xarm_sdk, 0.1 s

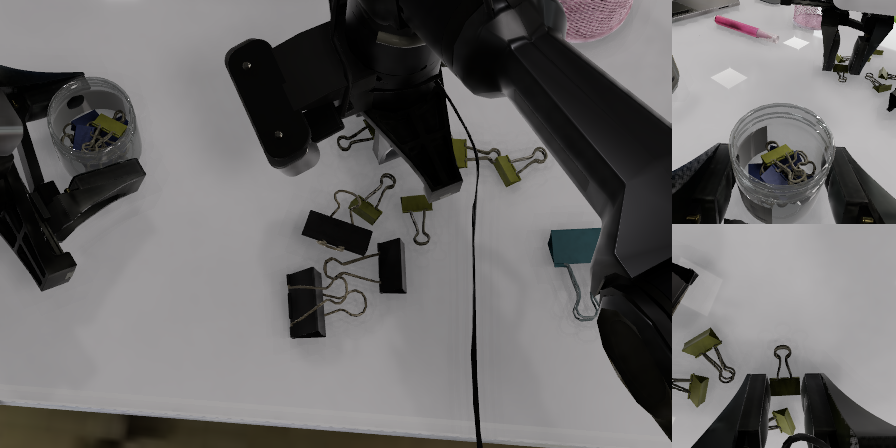R 381 -49 14, 0 0 -100, 90 44 -1, 18. L 353 126 28, 50 -76 -41, -83 -56 2, 49. Camera 10 1 853, 34 -3 -94, 5 -100 5
right.set_servo_cartesian([381.1, -49.4, 13.5, -179.7, 0.1, 116.2])
right.set_gripper_position(171)
left.set_servo_cartesian([352.9, 126.2, 28.0, 177.1, -66.0, -53.4])
left.set_gripper_position(469)

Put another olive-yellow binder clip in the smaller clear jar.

right.set_gripper_position(80)
left.set_servo_cartesian([352.8, 126.3, 27.8, 176.8, -65.9, -53.0])
left.set_gripper_position(414)
